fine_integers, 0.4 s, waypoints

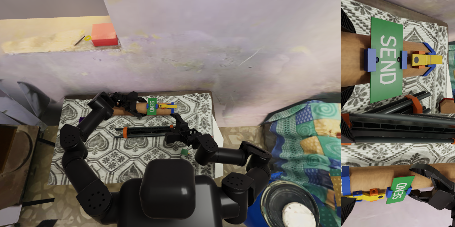R 415 -22 117, 63 47 -62, 73 -9 68, 83. L 521 131 54, -3 -71 -71, -100 5 0, 78. Camera 72 -13 1153, 35 -1 -94, -4 -100 -1
41451,-2196,11672,17832,19955,12777,8293,52132,13144,5362,17112,-17982,7114,7785

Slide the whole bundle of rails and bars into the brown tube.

40081,806,11789,20510,21849,11743,8218,51982,13800,3604,16958,-18048,7038,6162
